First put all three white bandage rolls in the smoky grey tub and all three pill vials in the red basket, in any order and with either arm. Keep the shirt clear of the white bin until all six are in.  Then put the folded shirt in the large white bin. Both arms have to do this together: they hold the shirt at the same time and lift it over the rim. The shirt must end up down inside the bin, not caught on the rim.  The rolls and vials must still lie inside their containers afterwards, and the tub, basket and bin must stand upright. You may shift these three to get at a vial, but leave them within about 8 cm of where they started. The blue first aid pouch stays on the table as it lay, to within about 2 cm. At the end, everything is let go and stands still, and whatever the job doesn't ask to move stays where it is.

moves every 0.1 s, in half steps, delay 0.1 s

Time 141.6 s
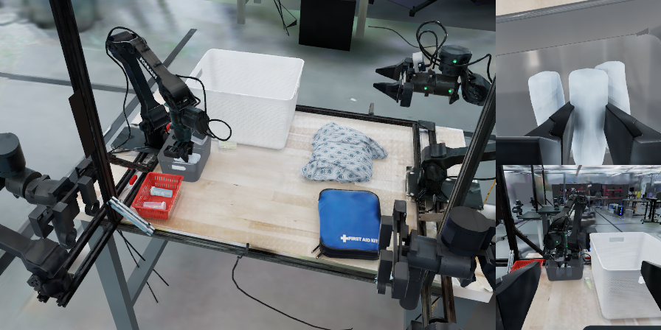C540 R589651533404509527527501596080 L460735546503600494466495406020

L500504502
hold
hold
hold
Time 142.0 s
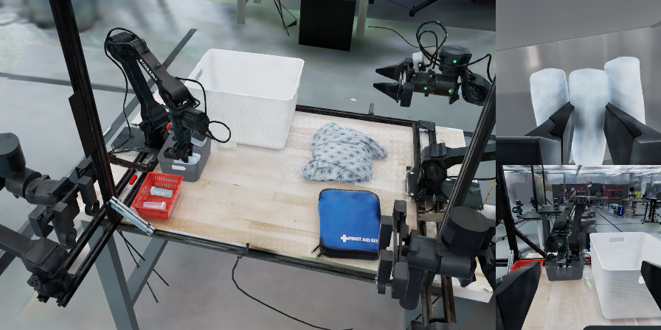C540 R589651533404509527527501596080 L459737547504600493466495406020

hold
L500500500500500500527
L502500498500500500527
L500500500500500500522
hold
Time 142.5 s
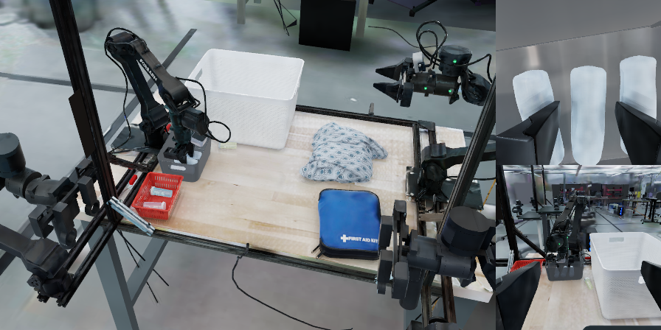C540 R589651533404509527527501596080 L459737546504600493465495406045

hold
hold
hold
L500476500500504502500
L502452502500506502500
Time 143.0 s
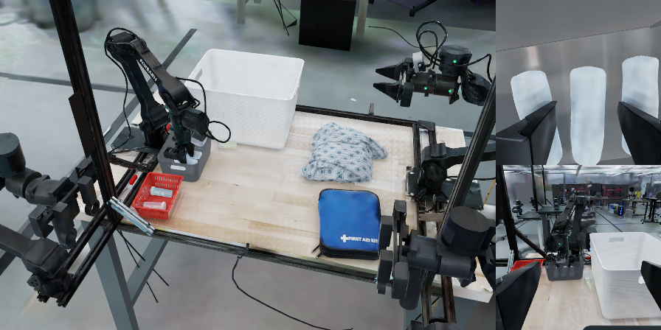C540 R589651533404509527527501596080 L460736546504600493465495406045

L514424502503520506500
L525412505505532509500
L545410504505540509500
L553418505505540509500
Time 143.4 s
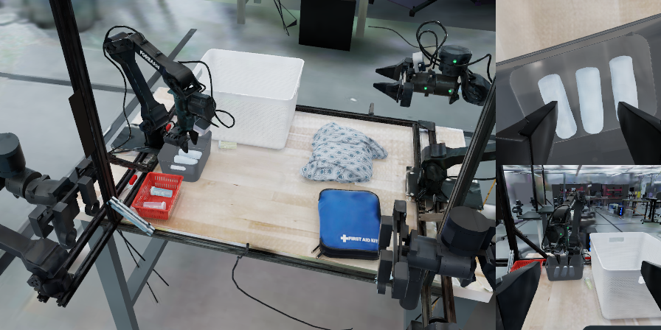C540 R589651533404509527527501596080 L464722547498600495451495413045

L561430504505538509500
L561440504505538509500
L539466503503522506500
L512490502500508502500
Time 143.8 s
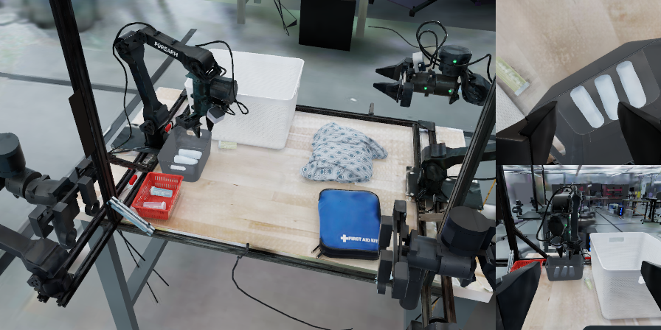C540 R589651533404509527528501596080 L476708547490600499429493430045

L500500500
hold
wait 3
L502502502500502500500
L506504503502508502500
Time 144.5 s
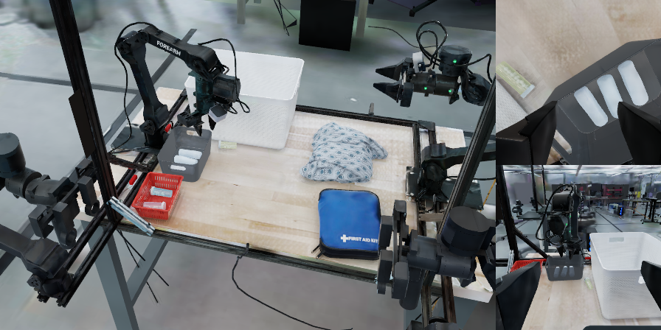C540 R589651533404509527528501596080 L476708547490600499430493429045

L513508508504514503500
L520512513506522503500
L524516517506530503500
L527520521509534505500
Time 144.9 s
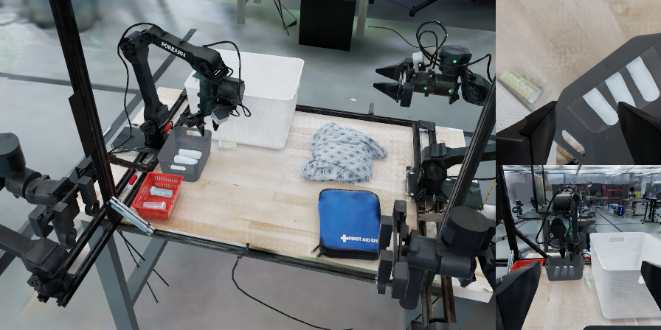C540 R589651533404509527528501596080 L480711549488599504421493440045

L531524524509538507500
L534526528509542509500
L532526530507544509500
L531528532508544511500
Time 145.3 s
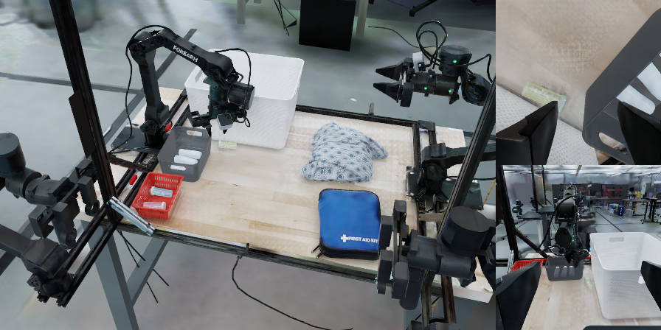C540 R589651533404509527528501596080 L486716553484598513407490464046

L531528534508544513500
L529530534508544513500
L525528533506540513500
L520526530504536514500
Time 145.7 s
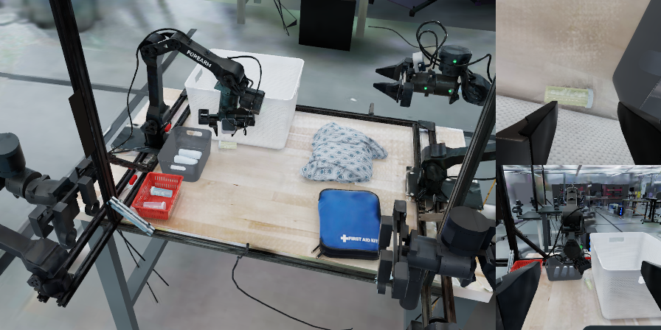C540 R589651533404509527528501596080 L491722559481596522402482493046

L518524526504532514500
L513520522502526512500
L510514517501520508500
L506508511501512504500
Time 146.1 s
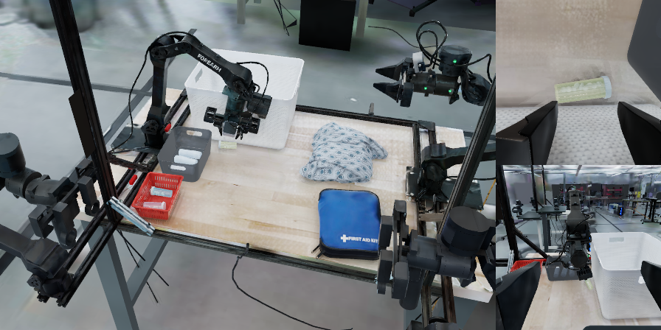C540 R589651533404509527528501596080 L494726563478594527404474511046

L503504504
hold
hold
hold
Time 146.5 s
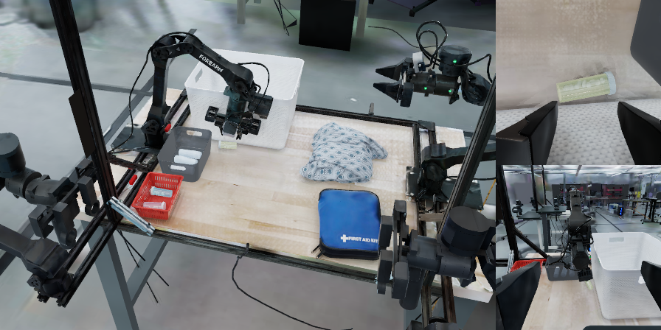C540 R589651533404509527528501596080 L494727564478594527404474514046

hold
L499510504500500502534
L499518506500500502534
L499522506500502500522
L499520504
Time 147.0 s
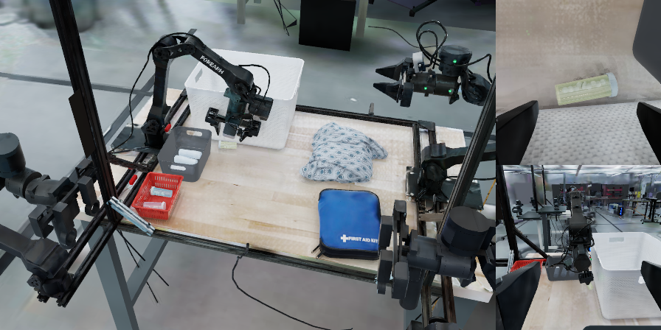C540 R589651533404509527528501596080 L494729565478594528405473513079

L499518504
L499514504
L498512502
L499512504
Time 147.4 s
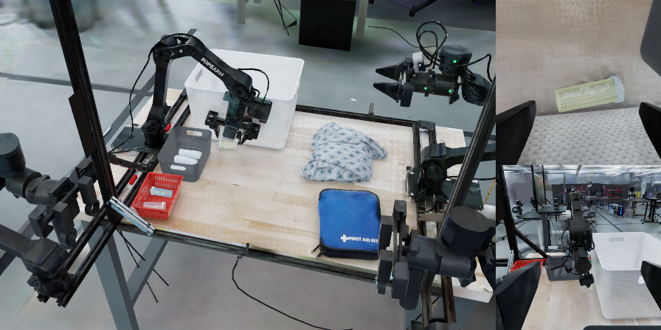C540 R589651533404509527528501596080 L493732565478594528405474514079

L499512504
L498510502
L498510502
L498510502
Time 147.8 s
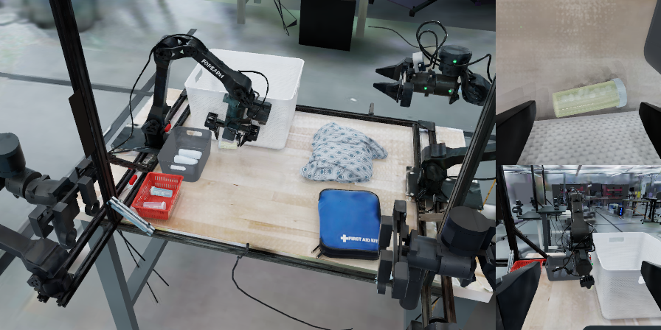C540 R589651533404509527528501596080 L493734566478594528405474514079

L498510502502502502500
L498508502
L498508502
L498508502
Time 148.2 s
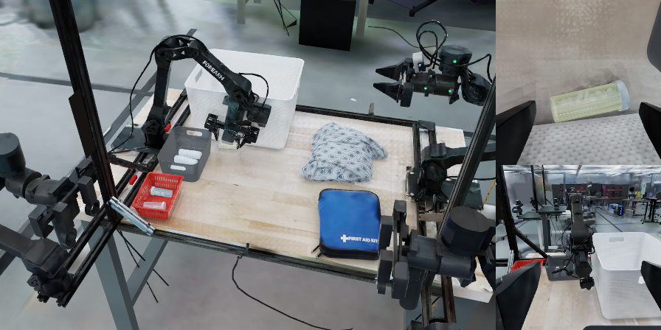C540 R589651533404509527528501596080 L493736566478593529405473514079

L496510503
L496510503
L498510502
L498508502
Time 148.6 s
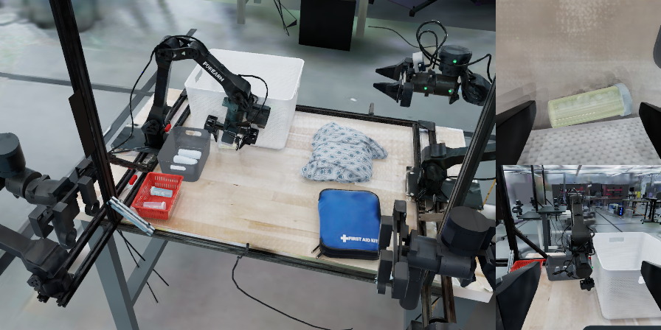C540 R589651533404509527528501596080 L492738567478593529405473514079

L498506502
hold
hold
hold
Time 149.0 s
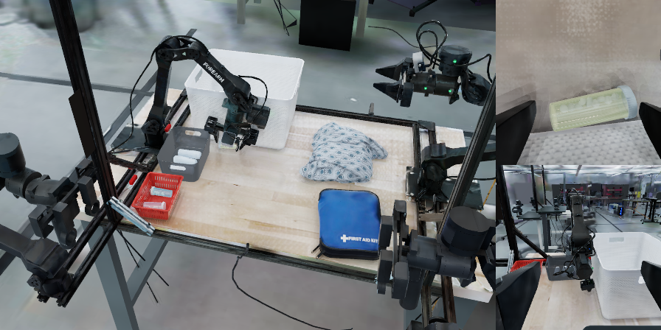C540 R589651533404509527528501596080 L493739567479593529405474515079

hold
L500500500500500500460
L500500500500500500460
L500500500500500500460
L500500500500500500460
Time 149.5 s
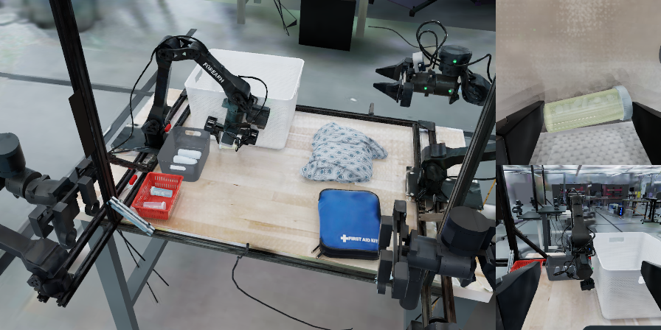C540 R589651533404509527528501596080 L492739567478593529405473514065

L500498500500500500460
L500500500500500500460
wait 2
L498480484498500500490
L496462470496500503490
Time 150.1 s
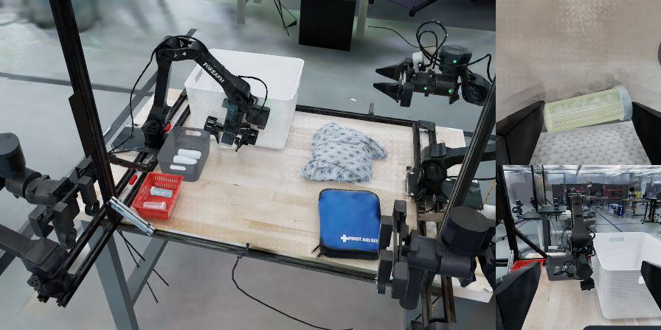C540 R589651533404509527528501596080 L492738567478593529405473515065

L493444444487498506490
L486438427479496509490
L483434418475496509490
L481436418475496509490
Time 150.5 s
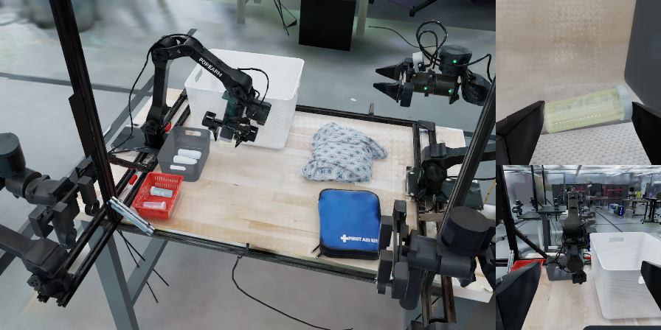C540 R589651533404509527528501596080 L490726553473595517406470517065

L481438418475496509490
L481440416475496509490
L483442420475496511490
L484446425475496511490
